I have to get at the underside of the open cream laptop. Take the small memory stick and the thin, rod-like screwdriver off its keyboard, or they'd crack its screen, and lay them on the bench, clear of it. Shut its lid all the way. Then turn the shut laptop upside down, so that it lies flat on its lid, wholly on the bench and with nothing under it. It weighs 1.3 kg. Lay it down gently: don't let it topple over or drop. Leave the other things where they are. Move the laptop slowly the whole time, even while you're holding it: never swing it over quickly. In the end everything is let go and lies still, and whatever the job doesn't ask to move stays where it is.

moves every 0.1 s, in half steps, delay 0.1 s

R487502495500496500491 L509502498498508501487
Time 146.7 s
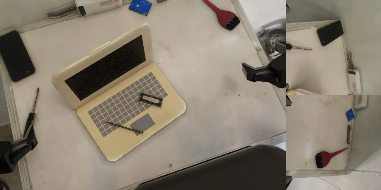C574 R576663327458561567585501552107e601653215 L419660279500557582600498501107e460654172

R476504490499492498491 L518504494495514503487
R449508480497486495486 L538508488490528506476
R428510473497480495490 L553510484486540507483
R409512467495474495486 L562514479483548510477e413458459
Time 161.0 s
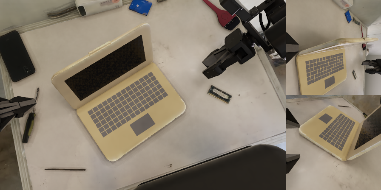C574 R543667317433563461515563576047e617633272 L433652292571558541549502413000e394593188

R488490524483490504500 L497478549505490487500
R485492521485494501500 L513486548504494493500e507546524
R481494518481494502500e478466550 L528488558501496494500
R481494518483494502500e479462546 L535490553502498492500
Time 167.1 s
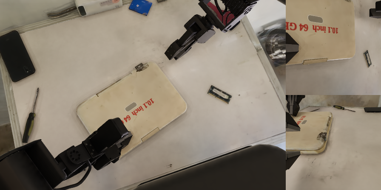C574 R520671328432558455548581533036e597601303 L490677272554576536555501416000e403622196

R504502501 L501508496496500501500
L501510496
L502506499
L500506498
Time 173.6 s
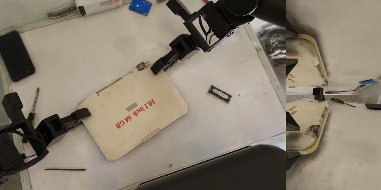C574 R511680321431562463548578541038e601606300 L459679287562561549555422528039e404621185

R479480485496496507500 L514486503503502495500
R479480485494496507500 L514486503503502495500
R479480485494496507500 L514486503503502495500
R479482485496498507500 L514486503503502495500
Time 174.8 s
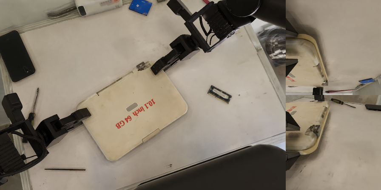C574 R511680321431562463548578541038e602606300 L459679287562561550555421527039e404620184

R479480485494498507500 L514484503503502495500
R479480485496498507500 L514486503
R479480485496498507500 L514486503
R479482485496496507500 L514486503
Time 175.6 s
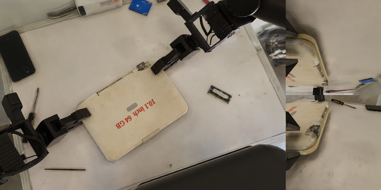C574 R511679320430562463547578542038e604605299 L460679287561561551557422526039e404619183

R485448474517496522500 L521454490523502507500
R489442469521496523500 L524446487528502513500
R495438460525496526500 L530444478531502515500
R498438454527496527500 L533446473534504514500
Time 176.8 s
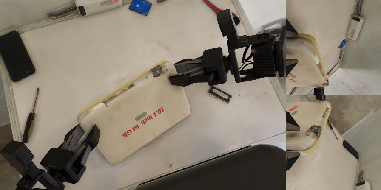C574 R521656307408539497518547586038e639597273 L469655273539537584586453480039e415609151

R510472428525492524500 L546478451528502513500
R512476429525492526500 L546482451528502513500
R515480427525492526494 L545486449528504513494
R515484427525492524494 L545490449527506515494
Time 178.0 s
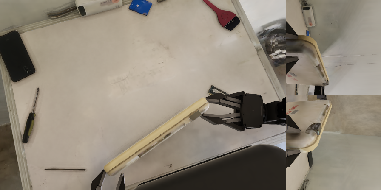C574 R537651284401493508509488599029e643603263 L485651247533492594594510468030e446612132

R502508447513490513494 L528508478516506512494
R499506451512490511495 L525508481512506509495
R499504467507490506506 L513504489507504506500
R501500480501490502500 L502502492
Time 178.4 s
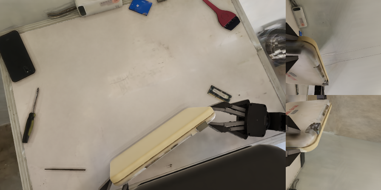C574 R539652280401486506509480598028e642607262 L487652244534486593593519469028e449614132

R502498490500492500508 L494500492500504502509
R504498499 L488500491
R501496504500492500514 L490498500500508502509
R494498509502488499508 L492498508499512504509
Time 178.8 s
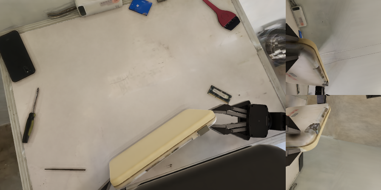C574 R540652279401487501503480598031e642607263 L485652243537486592592519466029e445613133

R486496509506482493513 L496496516496520509516
R482496508507478487508 L500496518493524513512
R483494504510476484507 L505494515488526516508
R484494500513474480500 L509496512485528519500
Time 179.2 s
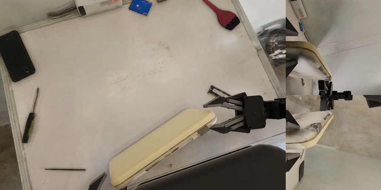C574 R537652280401496484486477596044e642605264 L485652246551496586584524451045e435610136

R484494498514474476500 L512498509483528521500
R486492499513478478500 L511498507483524521500
R492492500509486488500 L508496502491516514500
R492494498507486485496 L508498500489516514496
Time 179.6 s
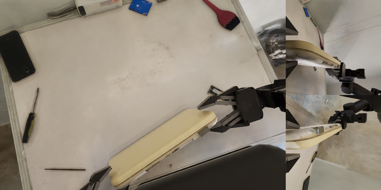C574 R535652279406513470467473590045e643600266 L487651248564512576571528436046e424603140

R491498496509480478495 L510504502479522518500e470472514
R492492500507488487500 L506496501487514511500
R494492501507490487494 L504496501490512510494
R497500495507484479495 L505506497482516514495
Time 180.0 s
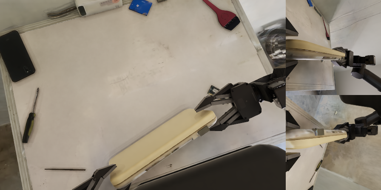C574 R535654278412527460454475585040e643597266 L488653248570527566561525425041e420599142

R498494500508486483479 L505498497487514513478
R498492500507492489481 L503498497492508508480
R498494500503498497487 L503500497497504503487
R499496498500500500488 L503500497500502502489
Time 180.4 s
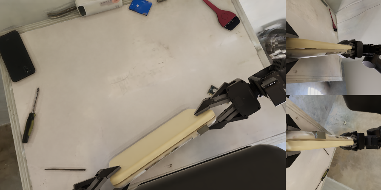C574 R535653278418537456446476581031e644595266 L489653247572536559554524420031e418597144

R499496498500500500488 L501500496500502500489
R499496498 L500500498498502500489
R499496498
hold
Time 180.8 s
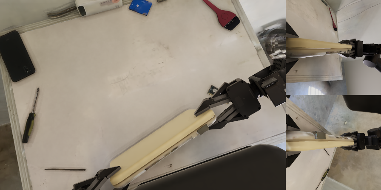C574 R535653278418537457446476581031e644595266 L489653247572536559554524419031e418596143

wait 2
R501488496503500503490 L503490497503500503490
R501476494505500505490 L506480493507500506490
R500478500510500510490 L500478502513500507490
R494482507515502514490 L495484511517502508490
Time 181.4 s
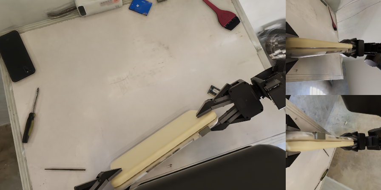C574 R535651277417537458447471580030e644594265 L489651246571537560552529420031e419596143

R491496514521504515490 L489496520522502511490
R487502520523504516490 L485504527525504514490
R482510525525504518490 L480508534525504514490
R479512528528506519490 L476510540529506517490
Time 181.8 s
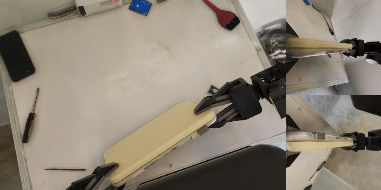C574 R533652280412534466453453575030e644596266 L486652251569534564546547425031e417599145

R476514533528506519490 L474514543531506515490
R475514537528504519490 L471512547531506515490
R473518539528506519490 L468516548531506515490e478534542
R471520538528506519490 L468518550531506515490e477536546
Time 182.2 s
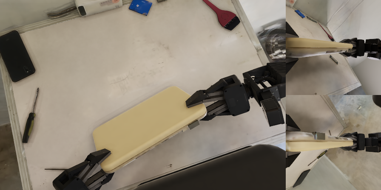C574 R528657287407529476463433564030e640601270 L480657259568529567536567435031e411604153

R473524537529506517490 L469522546532506513490
R473524535529506517490 L471524545532506513490
R477528530527504516490 L475526537530504513490
R479530528525504516490 L478526534528504513490
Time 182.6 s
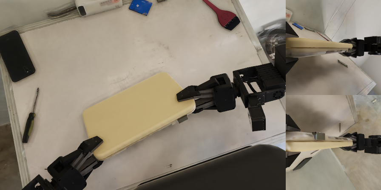C574 R523664292404522484473417550030e636608273 L474664267568522570525582449031e409611161

R486532517524504514490 L487528522526502510490
R491532510522504513490e487534495 L493530515524502510490
R499528504519500506514e494524492 L499524506518502510514
R502524500516498500500 L502520500511504513500
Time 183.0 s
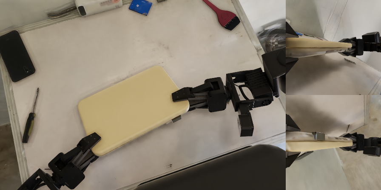C574 R522671294402517488479409535033e633613273 L472671269568518571516591462033e411618163

R500518498517494490506 L503518497502506519507
R500514498519492482500 L502514499496508526500
R500510500521490480500 L502510499496510528500
R502510500521488480500 L502512499496512526500
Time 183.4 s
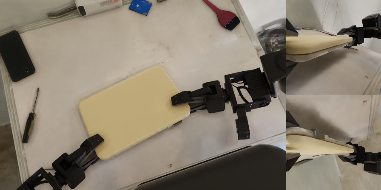C574 R522676292405529485468408524041e633613273 L473676268568529567500592460041e410617164

R500510500519486480507 L502512499496514526507
R498508500519484480507 L504510501496516528507
R496506501519484480506 L506508499494516527507
R494506501517486479500 L506506501494516525500
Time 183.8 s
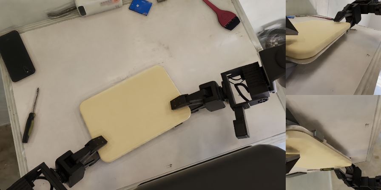C574 R523681291415550480449414505048e633611275 L473680266566549556474586456048e407614168

R496506499516486483500 L506506501495514523500
R496506499515488487500 L503506503497514522500
R496502499510490490500 L503502503501510515500
R496502499508494494500 L503502503500506510500
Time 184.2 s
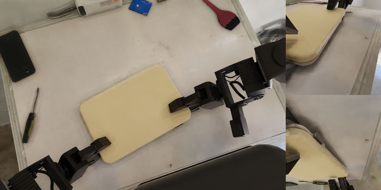C574 R523682291424561478439421492049e632610277 L474682266563561548457579456049e405614171

R500502502505496497500 L500500500
R501500504 L496500499
R505500505 L492500498
R507500506 L492500498
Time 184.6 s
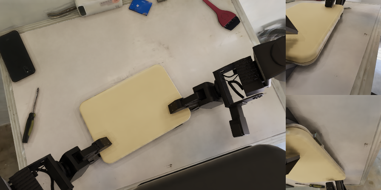C574 R524683291425563478438422489049e631610277 L474682266562563547454577456049e404614172

R508500508 L490500498
R508500508 L490500498
R508500510 L489500495
R510500510 L489500495
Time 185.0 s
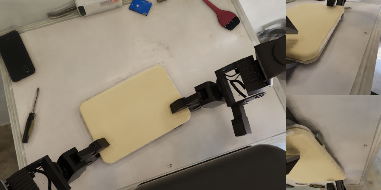C574 R525682291425563478438422489049e632610277 L472682265562563547454577456049e403612172

R515496514 L485496494
R519492517 L481492492
R526472520 L474474488
R530454523 L471456483
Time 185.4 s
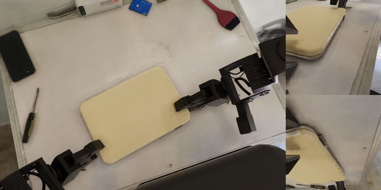C574 R529680293425562477438422490049e634607276 L468680264561563548455578456049e402606170

R533446524 L470448479
R532442522 L472444477
R524450520 L476448488
R517460516 L482456496
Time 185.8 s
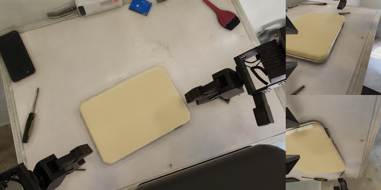C574 R535669296425562478438422490049e637601275 L462669260562564546454577456049e403601165

R510480509 L492476498
R504496507 L498490501
R501502502 L500496500
R501502502 L501496502
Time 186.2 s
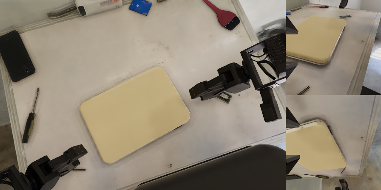C574 R536666297425562478438422489049e638599274 L461667259561563547454577456049e405602162

R501502502 L501496502
R501502504 L501496502
R501502502
hold
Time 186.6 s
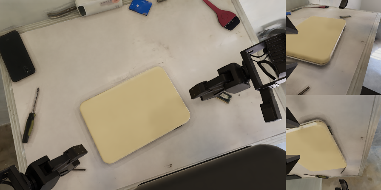C574 R536666297425562478438422489049e638599274 L461666259561563547454577456049e405602162

hold
hold
hold
hold
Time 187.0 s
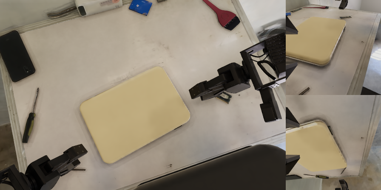C574 R536666297425562478438422489049e638599274 L461666260562563547454577456049e405602162

hold
hold
hold
hold
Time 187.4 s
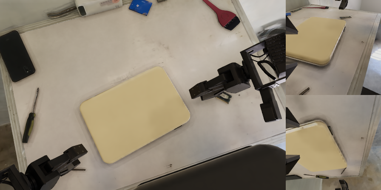C574 R536666297425562478438422489049e638599274 L461666260562563547454577456049e405602162

done
